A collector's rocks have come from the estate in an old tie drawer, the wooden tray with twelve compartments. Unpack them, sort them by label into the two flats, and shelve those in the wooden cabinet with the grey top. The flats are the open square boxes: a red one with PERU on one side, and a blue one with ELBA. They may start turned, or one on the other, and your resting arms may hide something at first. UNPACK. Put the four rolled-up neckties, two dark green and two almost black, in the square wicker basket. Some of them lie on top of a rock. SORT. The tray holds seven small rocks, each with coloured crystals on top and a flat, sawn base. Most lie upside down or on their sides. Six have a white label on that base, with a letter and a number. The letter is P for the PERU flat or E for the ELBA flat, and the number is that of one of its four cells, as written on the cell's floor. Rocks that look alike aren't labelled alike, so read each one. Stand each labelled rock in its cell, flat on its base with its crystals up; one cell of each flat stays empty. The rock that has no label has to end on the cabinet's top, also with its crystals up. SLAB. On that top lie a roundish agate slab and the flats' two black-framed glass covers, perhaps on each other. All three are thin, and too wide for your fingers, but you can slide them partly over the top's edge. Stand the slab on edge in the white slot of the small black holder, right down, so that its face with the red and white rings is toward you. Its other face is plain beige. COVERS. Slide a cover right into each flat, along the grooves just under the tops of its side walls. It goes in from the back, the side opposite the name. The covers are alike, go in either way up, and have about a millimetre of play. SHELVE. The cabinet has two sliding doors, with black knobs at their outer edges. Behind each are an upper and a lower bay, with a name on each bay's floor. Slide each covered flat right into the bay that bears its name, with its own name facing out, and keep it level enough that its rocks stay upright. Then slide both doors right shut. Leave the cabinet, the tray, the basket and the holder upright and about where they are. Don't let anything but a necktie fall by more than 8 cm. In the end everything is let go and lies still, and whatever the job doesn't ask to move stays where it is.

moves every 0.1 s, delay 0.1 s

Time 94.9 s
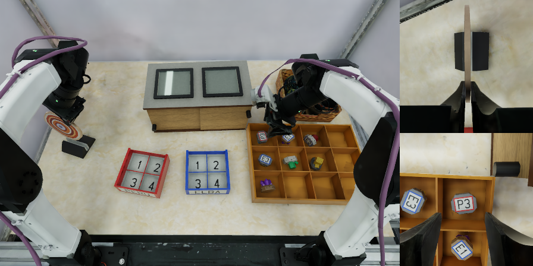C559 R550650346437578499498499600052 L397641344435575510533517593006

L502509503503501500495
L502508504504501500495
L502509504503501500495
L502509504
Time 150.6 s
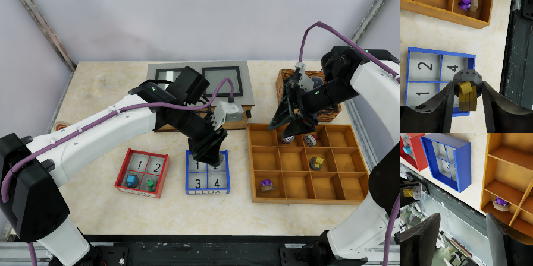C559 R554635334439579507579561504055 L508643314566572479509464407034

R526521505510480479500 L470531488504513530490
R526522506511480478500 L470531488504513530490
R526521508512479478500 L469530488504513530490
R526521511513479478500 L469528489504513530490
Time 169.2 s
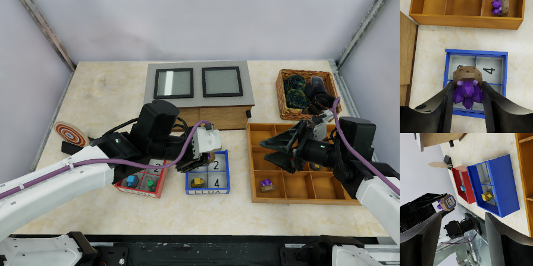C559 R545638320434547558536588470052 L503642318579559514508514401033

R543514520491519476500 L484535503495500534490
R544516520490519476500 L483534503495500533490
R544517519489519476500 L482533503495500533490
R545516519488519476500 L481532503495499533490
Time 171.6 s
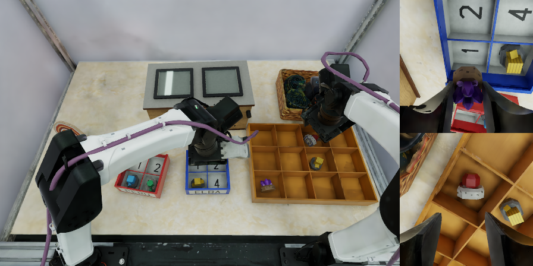C559 R588654343539587530550507414052 L495659324515598511500511401033

R513497500497504493500
R511496500498504494500
R510495500499503494500
R510495500499503495500
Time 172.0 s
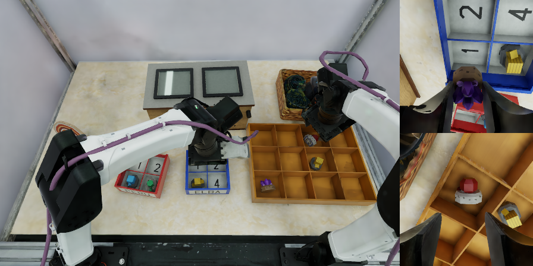C559 R589654343541587528549505413052 L495659324515598511500511401033

R509496499499503495500
R508496500499503496500
R506498500499502497500
R503499499
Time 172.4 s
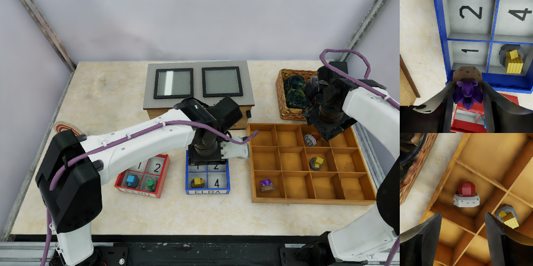C559 R591653343544586527547503412052 L495659324515598511500511401033

R502500499
hold
hold
hold
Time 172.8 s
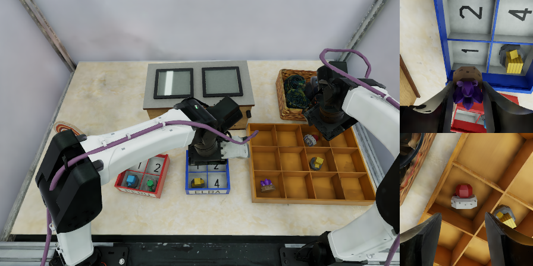C559 R592653343545585526547501412052 L495659324515598511500511401033

hold
R499504503502500501500 L502507502501500498490
R499509505503500501500 L504515505501500497490
R499519506503500501500 L503527505501500497490
R498529506503500501500 L500540502
R498537502 L496542499
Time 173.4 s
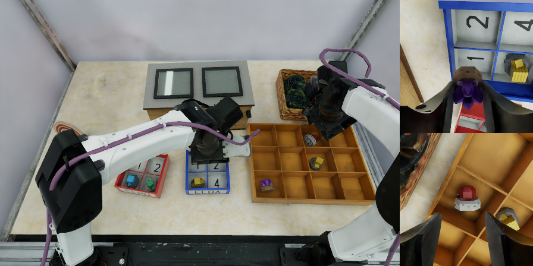C559 R592655344546585527547503412052 L497662326519597514500514401033

R498538500 L495539499497500501490
R499532501 L494534498497500502490
R499527502502500501500 L493531497496500503490
R499521502 L491527496495500503490
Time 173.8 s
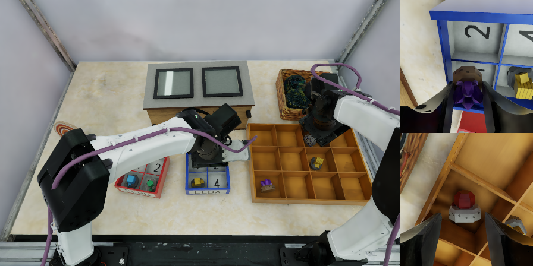C559 R592665343546585526547502412052 L498668327520597515500516401033

R498517500 L491523495495500503490
R498513498 L490521495495499503490
R498510497 L490521493495499504490
R498509496 L490520493495499504490
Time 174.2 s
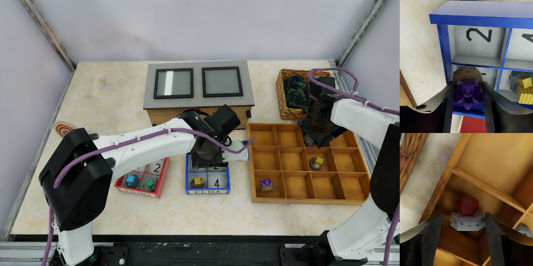C559 R592667344546585527547503412052 L498668327521597516500516401033

R497508496 L490520493494499504490
R497509496 L491518493495499503514
R497508495 L492515494495499503507
R497507494497499502500 L493514495496500503505
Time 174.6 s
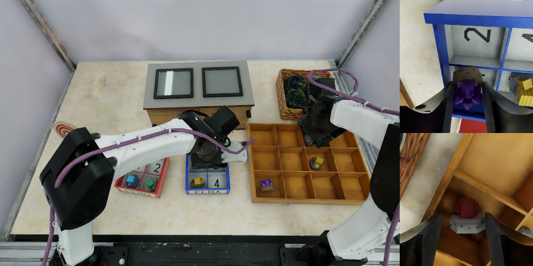C559 R592668345547584529546504412051 L496672326519597513500513401043

R496506493497499502500 L498505497
R496506493497499502500 L502496499
R496506493497499503500 L502493500
R497506493497499502500 L502493500
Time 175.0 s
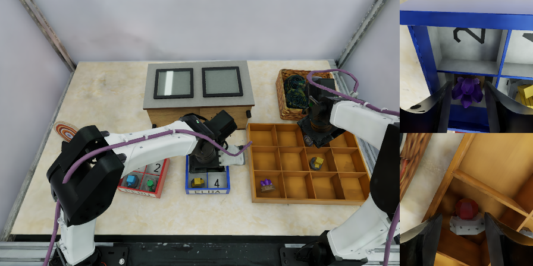C559 R592668345547583529546505412051 L495675325517598510500510401040

R496506493496499502481 L501493500
R496505493496499502481 L501493500
R496505494496499502486 L500489498500500500500
R497503495497499502491 L498485497
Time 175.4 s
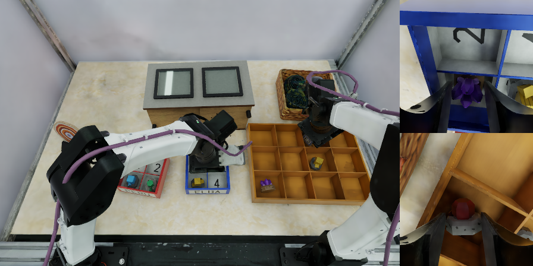C559 R592668345547584529546505411042 L495675325517598510500510401040

R497499494496499502491 L498473495500500501500
R500500500500500500491 L500500500
L500500500
L501505502
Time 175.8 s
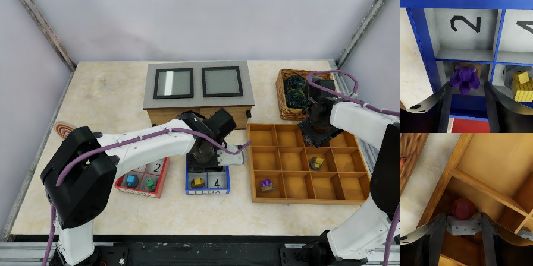C559 R592668345547584529546504411042 L494672324516598510500510400040

L501505500
L501504501
L502503501
L502503501
R498484494497499501490 L503478499
R497468489494499502490 L503454498500500501500
R498458492496499502490 L505444500501500499500
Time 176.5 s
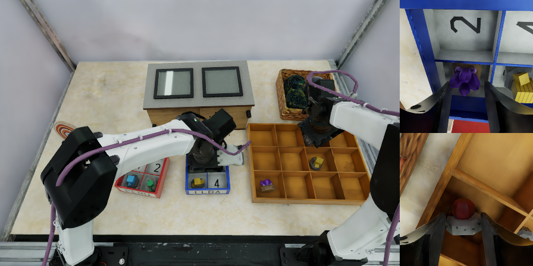C559 R591667343544586525547502412042 L494669324515599509500509400040

R500450499500500500490 L509440504503499497500
R503456505504500498490 L505458501502499497500
R505463509506500497490 L501477497
R506471510507501497490 L499491495
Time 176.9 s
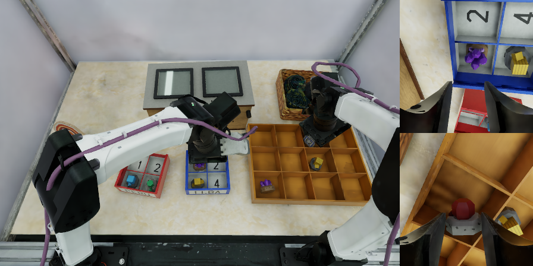C559 R590662340542589521547498412042 L496658326518598512500512401040

R506473512508501496490 L500493496
R506473515509501496490 L502493498
R507473515509501496490 L503493499
R507475514509501496490 L504493500
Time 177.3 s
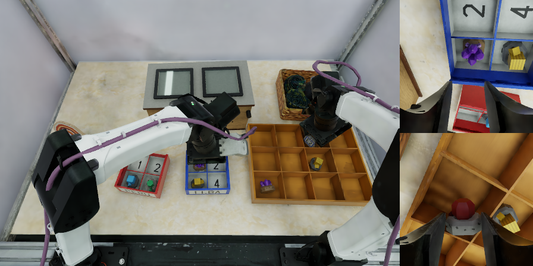C559 R590659341541588522547500412042 L495657325517598510500510401040

R506481511507501496490 L504494500
R506490506504501496490 L503496500
R505499503501500497490
R503502502
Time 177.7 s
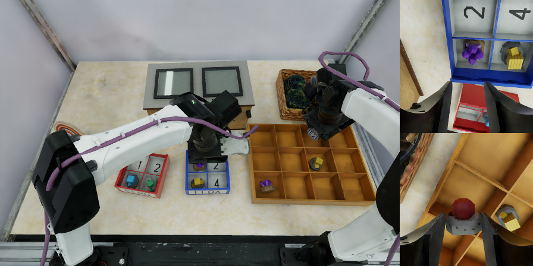C559 R591655343544586526547503412042 L496656325517598511500511401040

R502503502
R501503502
R500503502
R500503501
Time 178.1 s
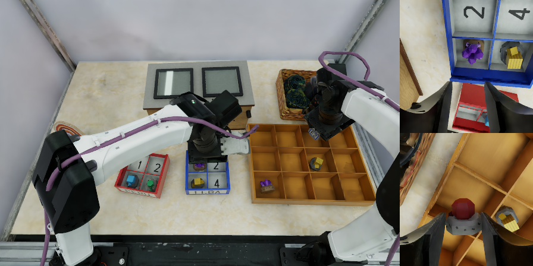C559 R591655343545585527547503412042 L496656325517598511501511401040

R499504500
R500504499
R499504499
R499504498
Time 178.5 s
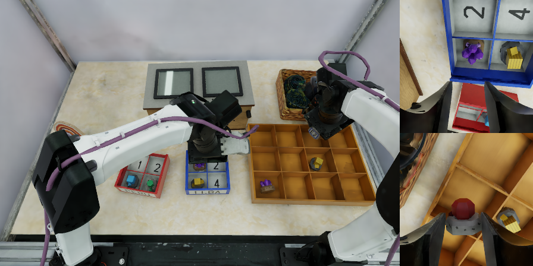C559 R591655344545585527547503412042 L496656325517598511501511401040

R499504498
R500504498
R496501494500498499490 L503494498498500497513
R492498491502496498490 L507488495496499495513
R484493483507491495490 L513476491491497489510
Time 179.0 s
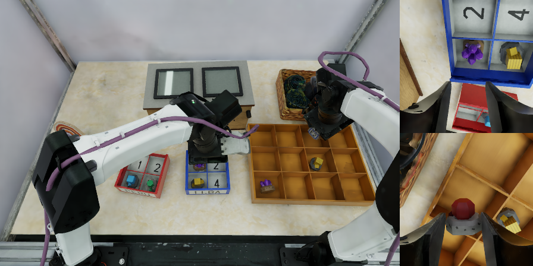C559 R591656343545585526548502412042 L497655325519598510501510400052

R477483477511486493490 L516466487487495485500
R481478484513488493490 L512472487488495488500
R482473488515487493490 L511470483486494487500
R482478488515487492490 L509469482484493486500
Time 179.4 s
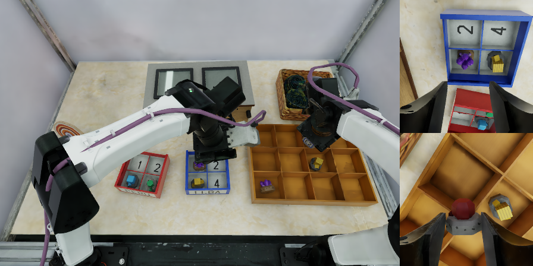C559 R584653336545580540560507420042 L503646321532595502503501400053

R485487487511489493490 L507474486486494488500
R480483485512487492490 L510469486485493486500
R479479488515487492490 L512465484484493485500
R483483489513490493490 L510472486486494487500
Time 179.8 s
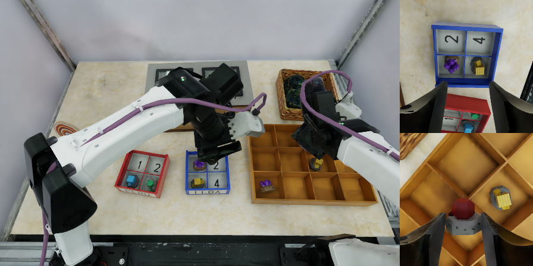C559 R578650329544573553571509430042 L508637317544589493508488401053

R480481487513488492490 L512468485484494485500
R480480488514488492490 L513466484483494484500
R485485488512491493490 L511471487485495487500
R481483486513489493490 L513466487485494485500
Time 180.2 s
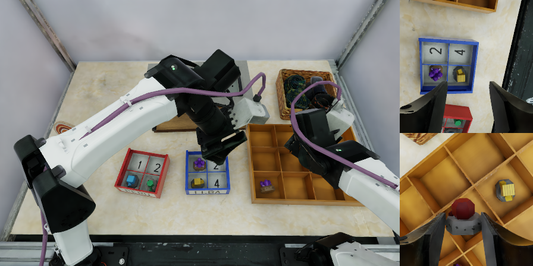C559 R570647324539563567582510443042 L512628313557581485511475404053

R480481487514489492490 L515464485483494484500
R485485489512491493490 L511470488486495486500
R480484487513489493490 L511471491488495487500
R479482486514489492490 L510474493490496488500
